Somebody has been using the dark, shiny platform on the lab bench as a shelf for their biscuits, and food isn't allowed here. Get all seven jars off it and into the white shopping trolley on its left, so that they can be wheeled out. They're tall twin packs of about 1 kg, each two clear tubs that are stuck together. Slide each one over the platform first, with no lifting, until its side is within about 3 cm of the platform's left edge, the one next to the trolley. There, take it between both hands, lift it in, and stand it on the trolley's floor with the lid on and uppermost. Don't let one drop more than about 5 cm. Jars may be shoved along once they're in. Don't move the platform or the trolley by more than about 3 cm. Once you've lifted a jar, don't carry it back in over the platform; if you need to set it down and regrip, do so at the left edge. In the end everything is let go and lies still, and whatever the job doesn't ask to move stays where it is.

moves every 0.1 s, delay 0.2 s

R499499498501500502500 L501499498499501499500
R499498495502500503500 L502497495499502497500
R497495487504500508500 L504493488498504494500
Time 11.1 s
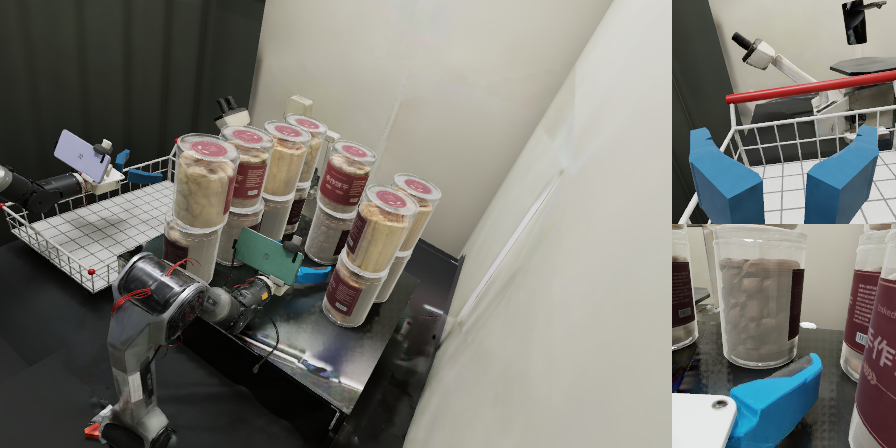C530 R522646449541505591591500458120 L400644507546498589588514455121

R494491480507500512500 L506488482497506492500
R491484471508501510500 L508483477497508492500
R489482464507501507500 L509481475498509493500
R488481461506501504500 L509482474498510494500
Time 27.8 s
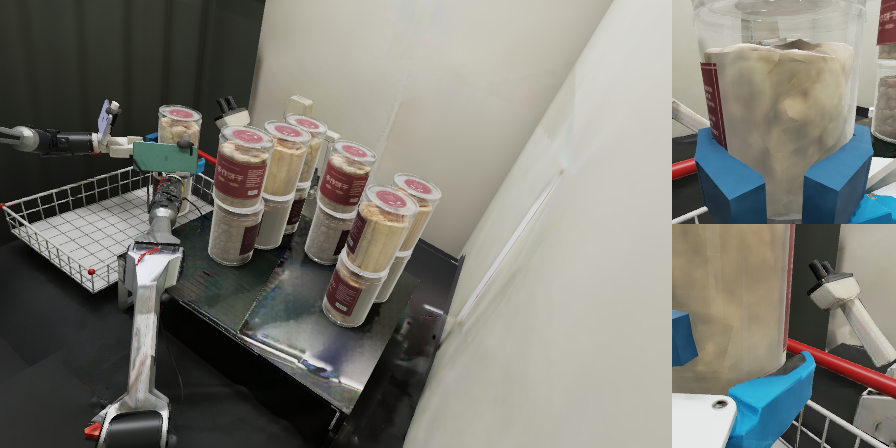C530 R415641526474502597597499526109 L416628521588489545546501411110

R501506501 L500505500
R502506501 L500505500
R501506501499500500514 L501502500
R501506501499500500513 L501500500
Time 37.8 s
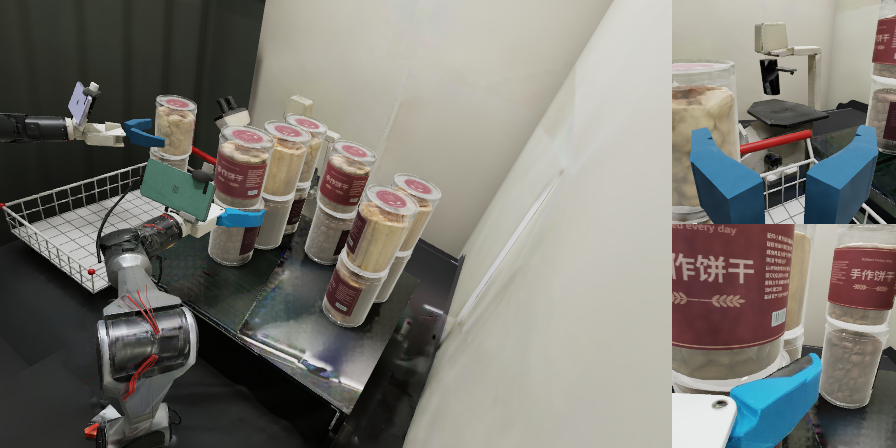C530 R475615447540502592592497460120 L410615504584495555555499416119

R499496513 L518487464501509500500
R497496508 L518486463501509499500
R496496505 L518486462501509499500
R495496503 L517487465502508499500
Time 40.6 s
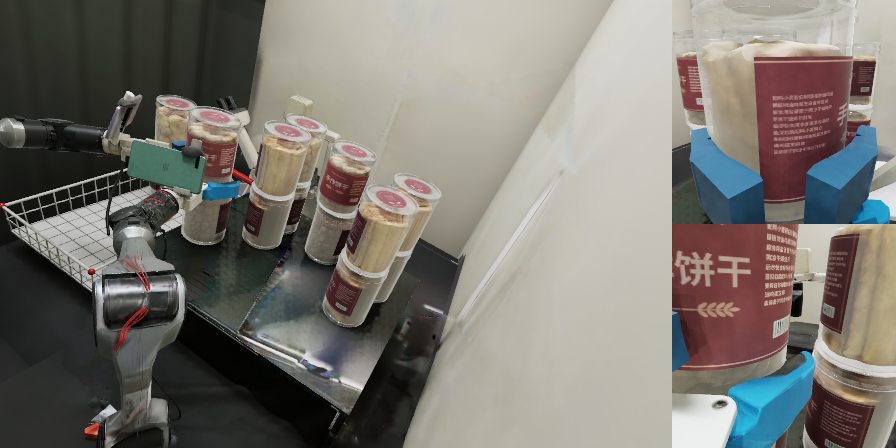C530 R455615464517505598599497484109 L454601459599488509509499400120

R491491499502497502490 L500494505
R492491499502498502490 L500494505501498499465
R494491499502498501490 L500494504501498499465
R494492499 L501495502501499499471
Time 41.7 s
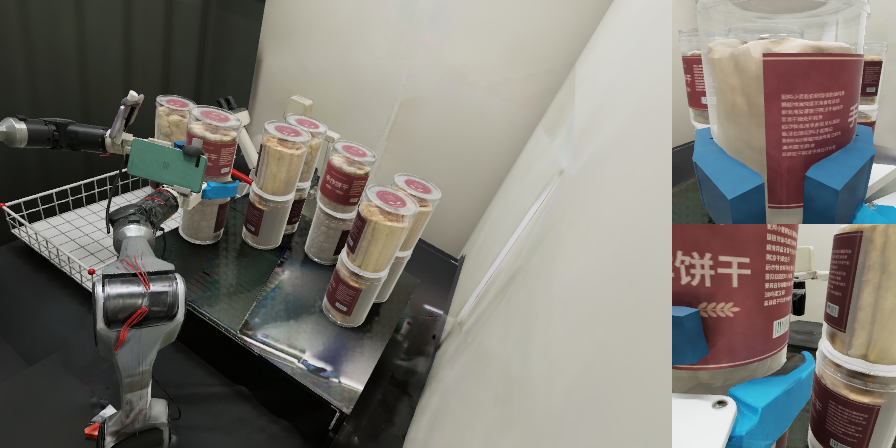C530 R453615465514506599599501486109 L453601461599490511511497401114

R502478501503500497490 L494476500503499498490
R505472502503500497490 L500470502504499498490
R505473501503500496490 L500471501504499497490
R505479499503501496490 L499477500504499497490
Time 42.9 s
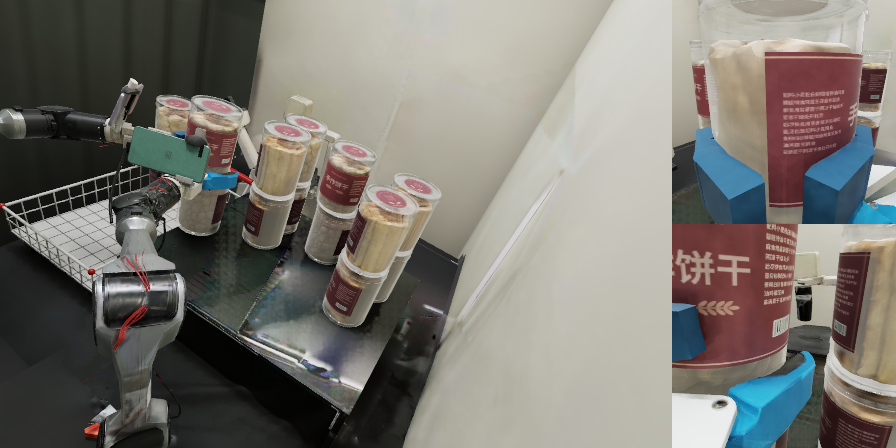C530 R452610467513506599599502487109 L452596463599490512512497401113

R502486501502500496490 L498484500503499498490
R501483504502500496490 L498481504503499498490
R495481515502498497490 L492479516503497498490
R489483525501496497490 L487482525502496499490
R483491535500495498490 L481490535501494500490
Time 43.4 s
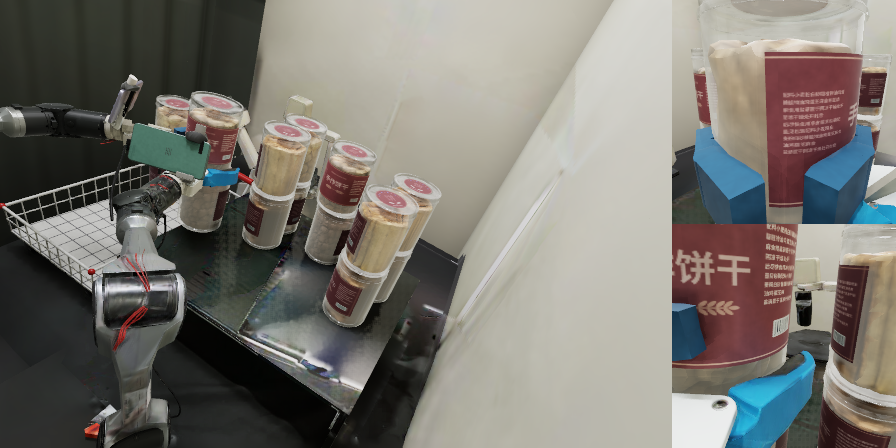C530 R451605469512503599599501488109 L452591465598488513513499401113

R480497539500494498490 L478496539500493500490
R482500534500495499490 L480499535500494500490
R482502534500495498490 L481500534501494500490
R481501535501495498490 L480500534501494500490
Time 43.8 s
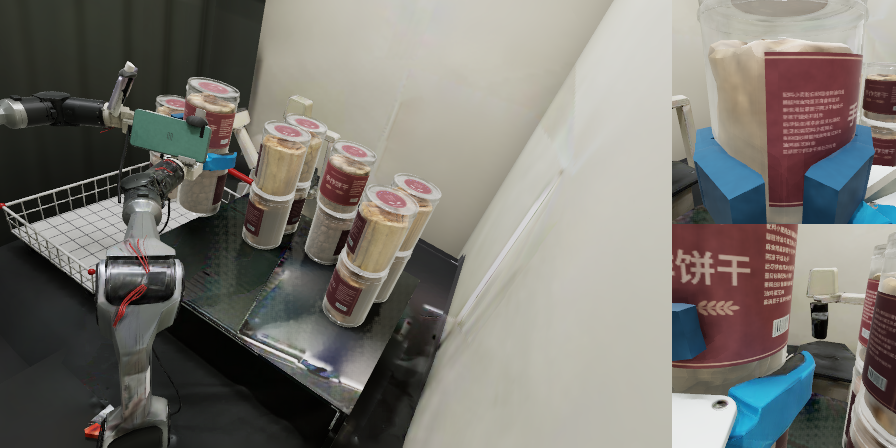C530 R445604481505503600600501495109 L445590477597488520520499402112

R482500532501495498490 L481498531501495499490
R482502533501495498490 L481500531502495499490
R483505534501495498490 L481502533501495499490
R484504531501495498490 L482502531502495499490
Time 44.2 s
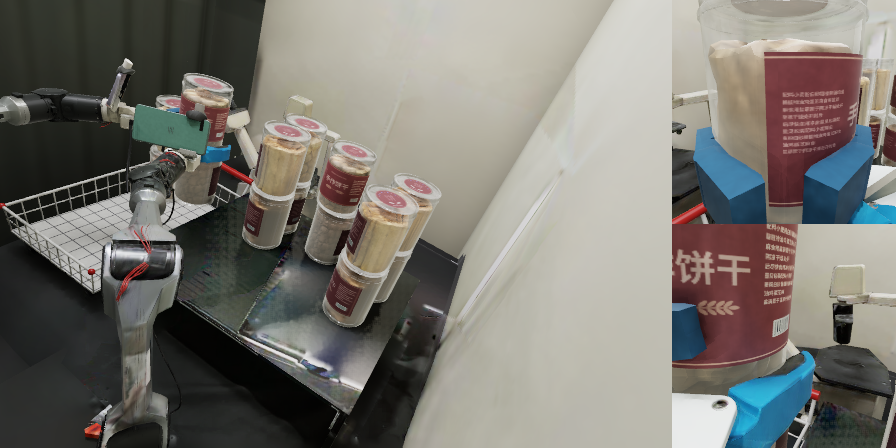C530 R438606493499503600600502501109 L439593489596489526526499403112

R486508532501495498490 L484506531502495499490
R488511532501495497490 L485509531502495498490
R490510529502496497490 L487508527502496498490
R496516526502497497490 L492513525502497498490
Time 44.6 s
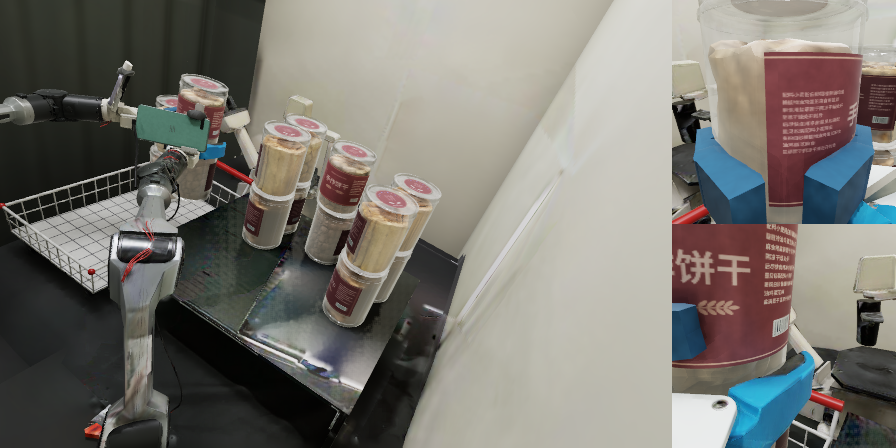C530 R434611503493504600600502507109 L435598499594490531531499405112

R500520525502498497490 L496516523503497498490
R503518522502498498490 L498514520503498498490
R507521519502498498490 L502517518503498498490
R511524518 L506519516503498498490
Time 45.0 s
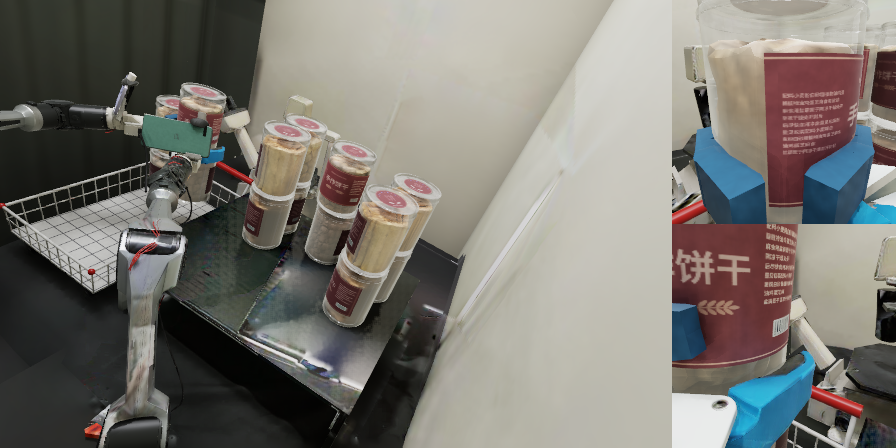C530 R432621512489505599599502511109 L434607508593491535535498406112

R512520515 L507516513504498498490
R515519513503499499490 L510515512505498497490
R516515511504499499490 L511510509506498498490
R514505508505499499490 L509500506507498498490
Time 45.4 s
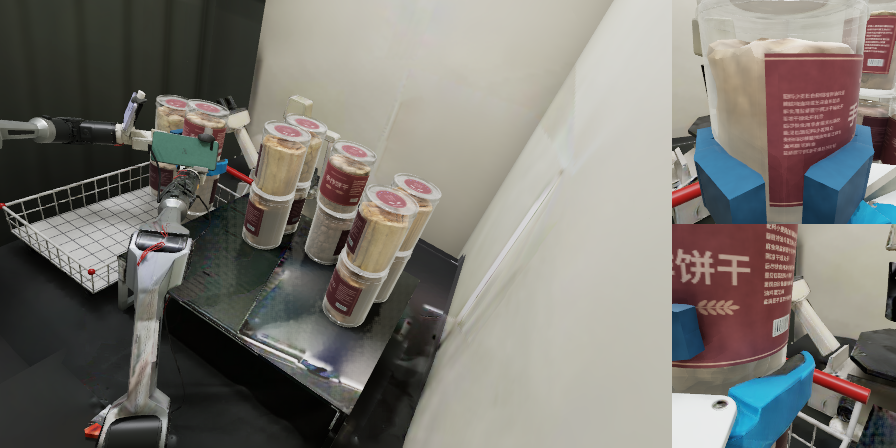C530 R436635518486508599599502514109 L437621515592492538537494407112

R512501505506500499490 L506497502508498498490
R510498503506500499490 L504493500509498498490
R509496503507500499490 L503491499509498498490
R508492502508500500490 L502488499509499498490
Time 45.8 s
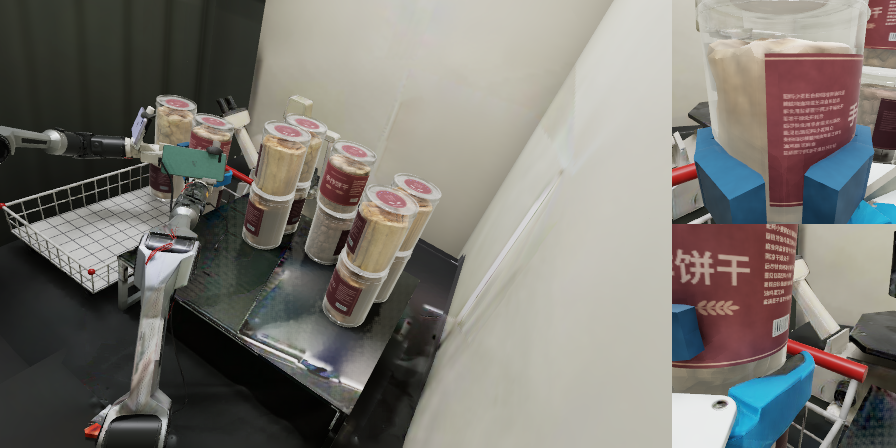C530 R439642520484510598599502516109 L440628517591493540539493408112

R507493501507500500490 L500490498508499499490
R506496500507500500490 L499492498507499499490
R505498500506500500490 L499495498506499499490
R504501500505500500490 L498497498506499499490
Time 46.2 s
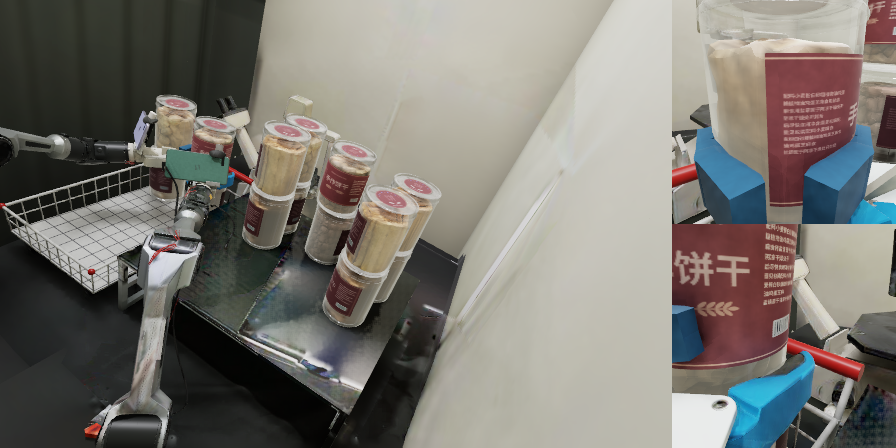C530 R440642521482508598598501518108 L442629517591490541541496409112

R504504500505500501490 L498500498505499500490
R504506500504500501490 L498502498505499500490
R504505500504501501490 L498502498504499500490
R504505500503501501490 L498501499503500500490
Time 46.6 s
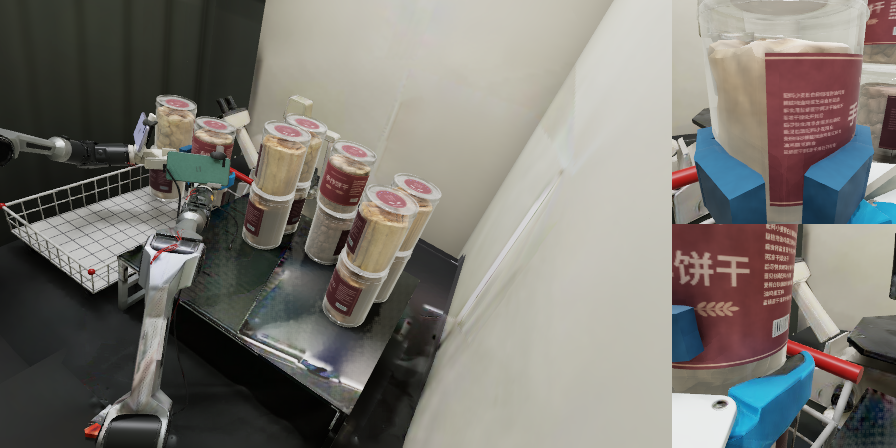C530 R441643521481506598598500519108 L442629517590488542542497409111

R504505500503501501490 L498501499503500501490
R504505500503501502490 L498501499503500501490
R504505500503502502490 L498501499503500501490
R504505500503502501490 L498501499
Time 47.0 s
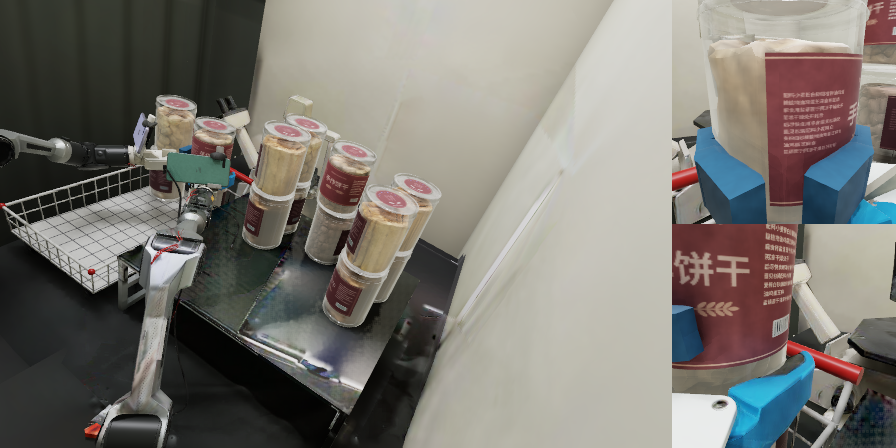C530 R441643521481506598598500519108 L442629517590488542542498409111

R504504500 L498501499
R503504500 L498501500
R503503500 L498500501
R503503501 L498500501
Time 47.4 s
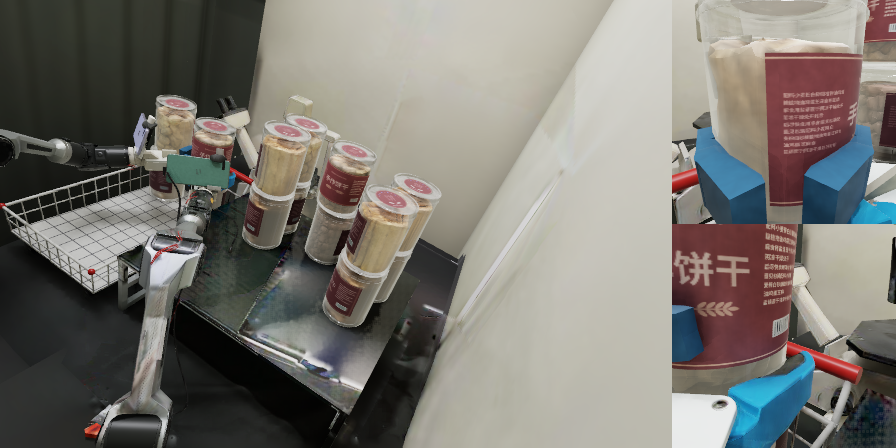C530 R441643521482503598598500518108 L442629516590488541542500409111

R503503501 L498500501
R503503501 L498500501
R502503501 L498500501
R502503501
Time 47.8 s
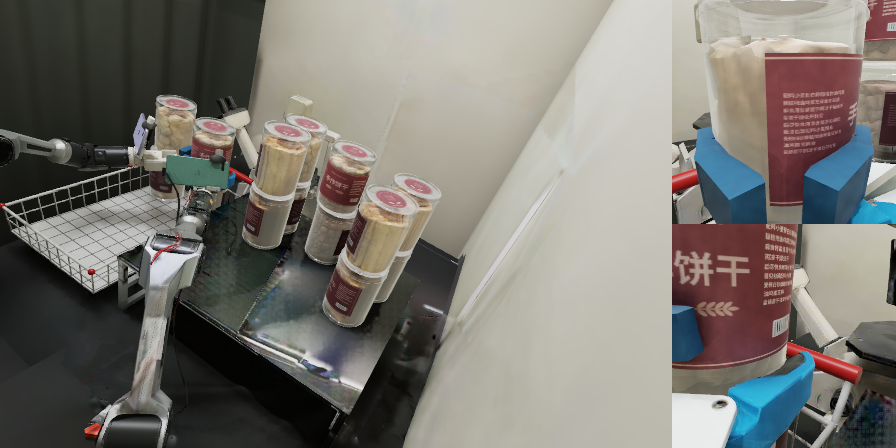C530 R441643521482503598598499518108 L442629516590488541541501409111

R502503501
R502502500
R502502500
R502502500
R502502500
R502502500
R502502500
R502502500
R502502500
R502502500
R502502500
R502502501499500501514 L499501500499500500514
R503502502499500500513 L498502499499500500510
R503501496499500501510 L498501498499499500508
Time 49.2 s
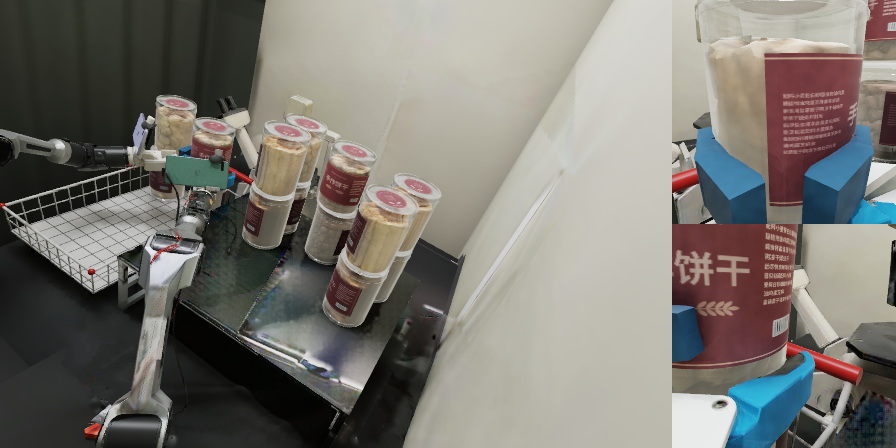C530 R440643521482503598598499518115 L441629516590488542542500409115

R503500490 L498502496499498500500
R505497476498501500500 L497503493498496502500
R507490465498502499500 L495503492498495503500
R506486469 L498503491498496502500
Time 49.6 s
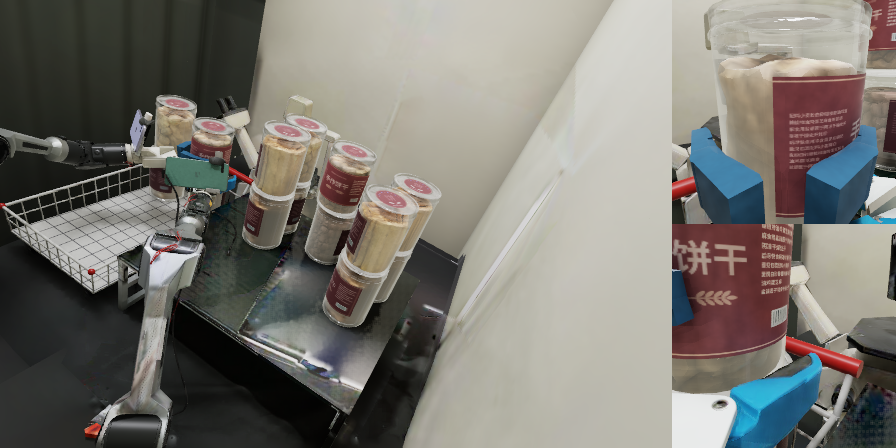C530 R441645518482505598598500518120 L439626517588487546546500411119

R508483468500503499500 L500502487498496502500
R507485464 L501501483498496502500
R509487459499503500500 L500499480498495503500
R510486458500503500500 L500497477498495503500
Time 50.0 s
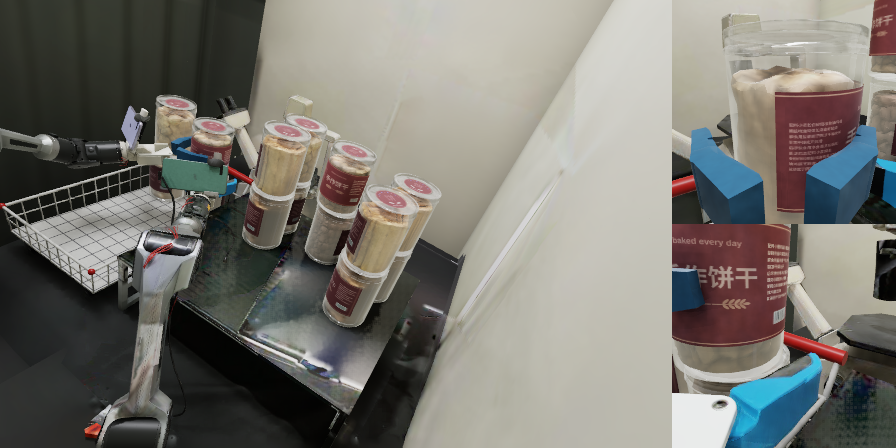C530 R443641506484506599599500516120 L436623515584489553553500415119

R511486458500504499500 L500496474498495503500
R511486458500504499500 L500497473497495503500
R512487458500504499500 L502497472498497502500
R513487458501503500500 L504497471498499502500
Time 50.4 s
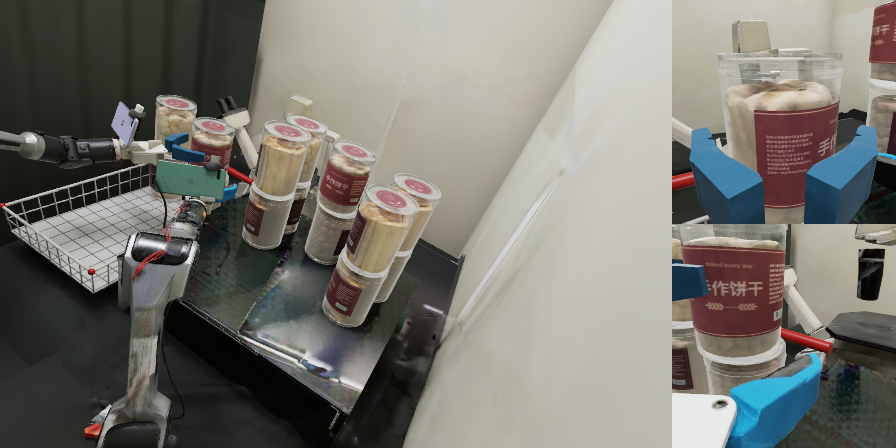C530 R447636491489506599599500511120 L433618507579491561561500421119

R513487458501503500500 L506496470
R514487458501503500500 L509496470
R515487459501503499500 L512496469499503502500
R516487460501503499500 L514496470500503501500
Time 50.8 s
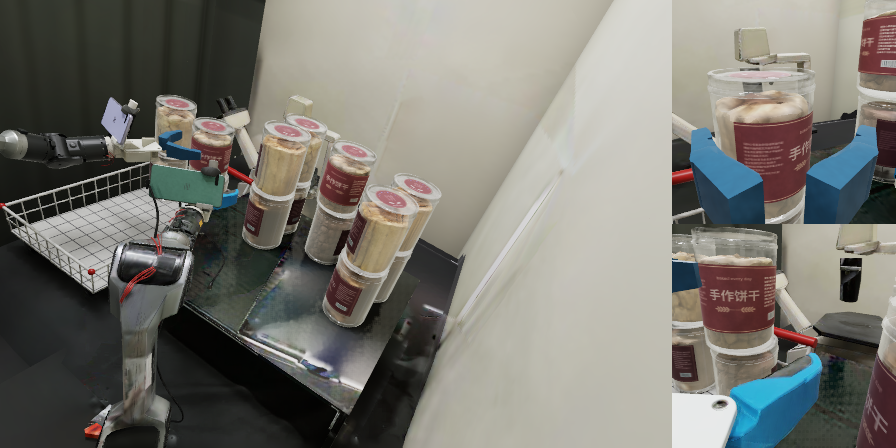C530 R450632479491505599600500509120 L433614499578492562563499422119

R519487461501504500500 L515497470500504501500
R522487463500504500500 L515497470500505501500
R523488464500504501500 L514496470500505501500
R529490469499505500500 L515496470500506501500
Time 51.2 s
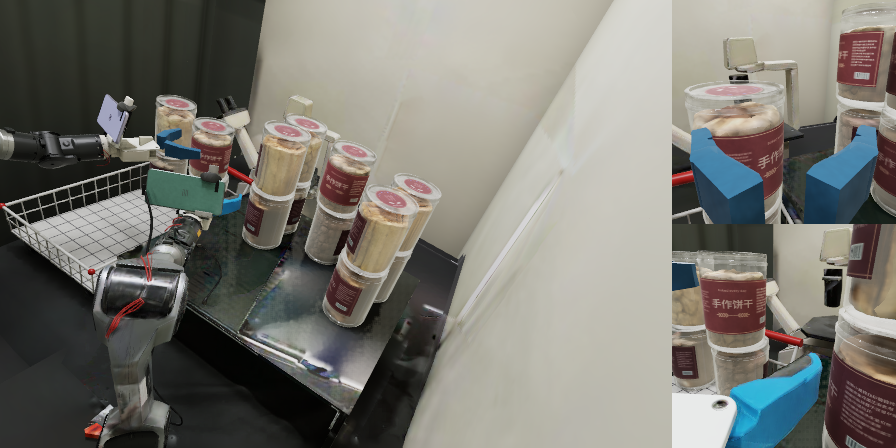C530 R456625464496502600600501504120 L435609490579491561561500421119

R535493474498505500500 L516496469500506501500
R538494478498505500500 L516496470500506500500
R539495484498505500500 L517497469501507500500
R539495491497505500500 L516497470500507500500
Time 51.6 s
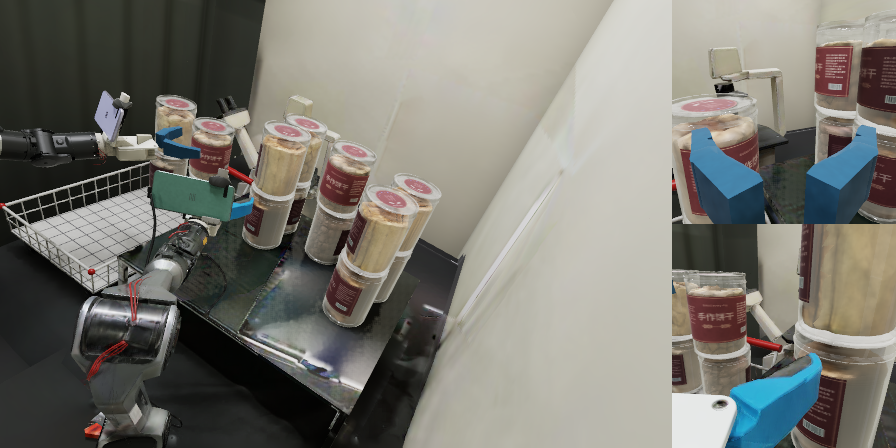C530 R468619456502500600600501498120 L438604481581489557558499418119

R537496495497504499500 L516498472501506501500
R527498497497503499500 L513500479500505501500
R522496499498502499500 L512502482500505501500
R520495501498502499500 L511502484500504501500
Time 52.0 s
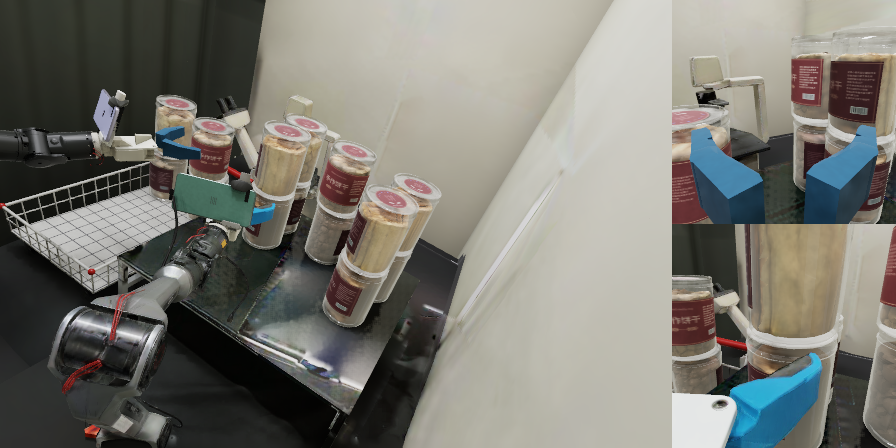C530 R479618454507501600600501493120 L441600474583488554554499416119

R520495501498502500500 L512502483501504501500
R518498502498502500500 L512502484501504501500
R516501502497502500500 L510503487501504501500
R514503502497502500500 L509504489501504502500
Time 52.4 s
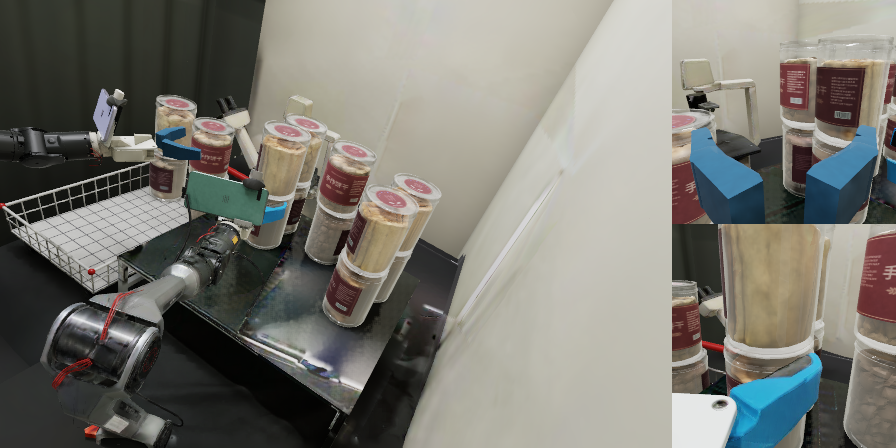C530 R485614455509500600600500491120 L442599470584487552553499415119

R513505502496502500500 L509505490501504502500
R513506503497502500500 L510505489501504502500
R513506503497502500500 L510503488501504501500
R513505503497502500500 L510503489501504501500
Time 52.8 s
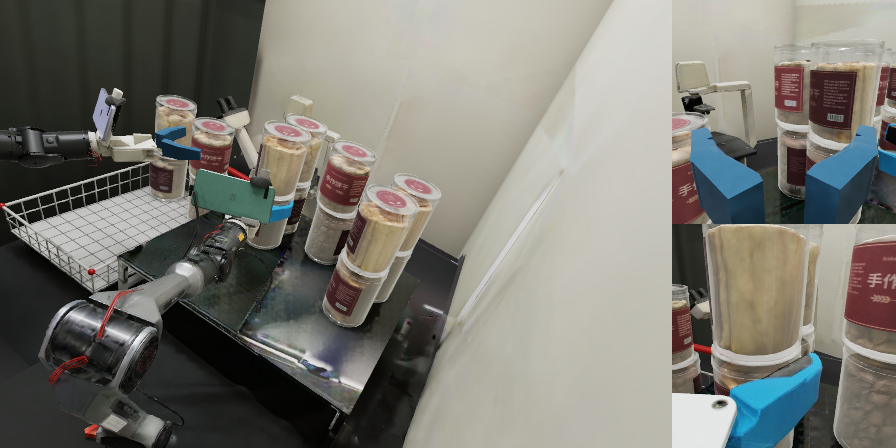C530 R488613455510501599599500490120 L443598469585487551552499414119

R510504502497502500500 L509504491501503501500
R507505501497501500500 L508505493501503502500
R506507501497501500500 L508505493501503502500
R506507501497501500500 L508505494501502502500
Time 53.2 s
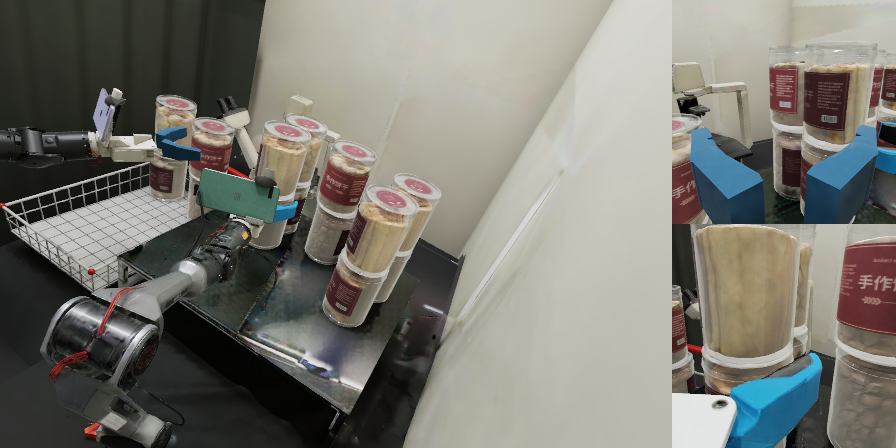C530 R489613455511501599599500489120 L443598468585487550551499414119

R505507501497501500500 L507505495
R505507501497501500500 L506504496
R504506501 L504504498
R503504500 L504503499
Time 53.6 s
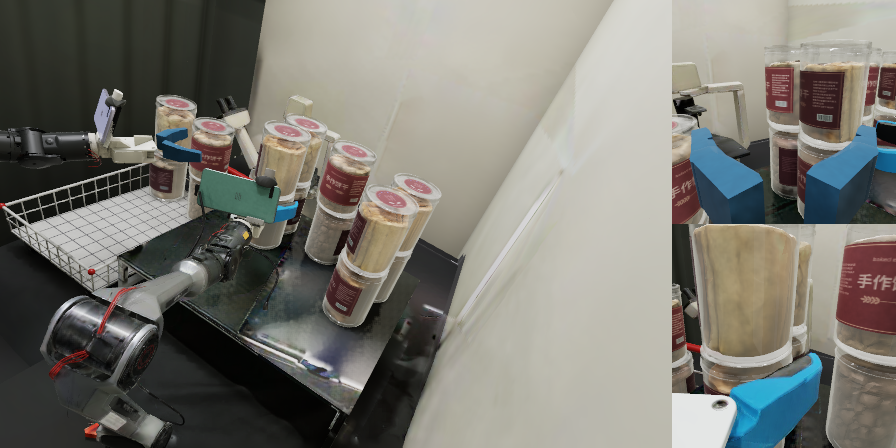C530 R490614455511502599599500489120 L444598467586487550550500413119

R502502500 L503503499
L503503500
hold
hold
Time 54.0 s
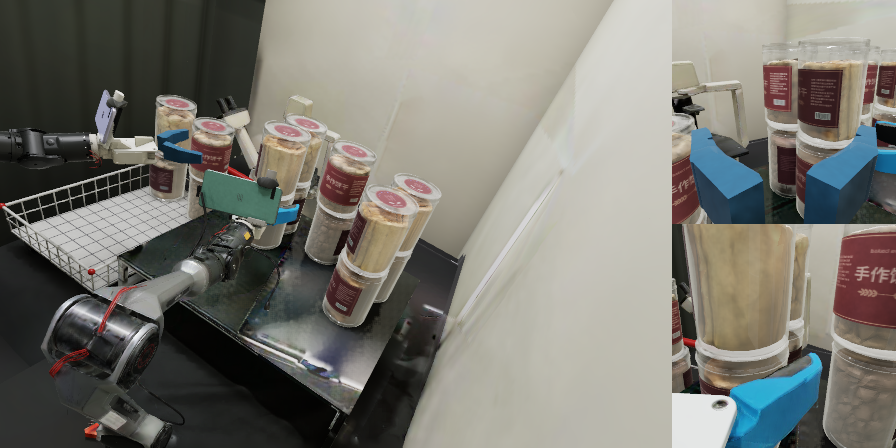C530 R491615455512503599599500488120 L445599466586488549549500413119

hold
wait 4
R501499506
R501499512
R503498525500501500500
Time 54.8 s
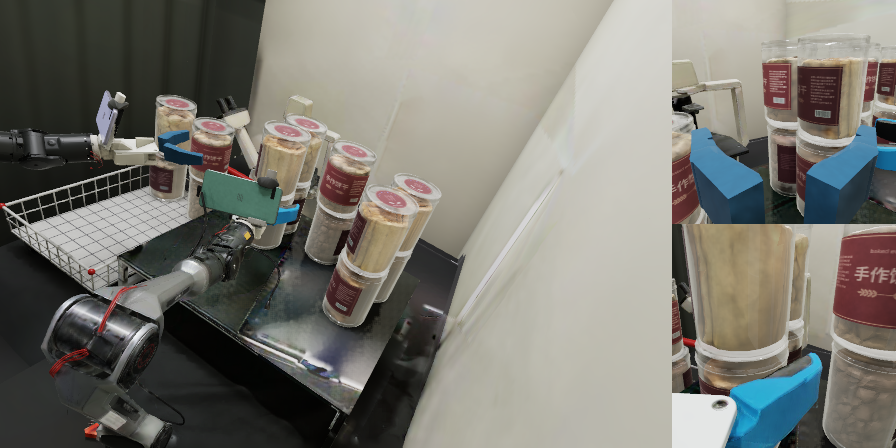C530 R491615456512503599599499488120 L445599466586488549549500413119

R503498535
R502498528
R501499529
R501499534
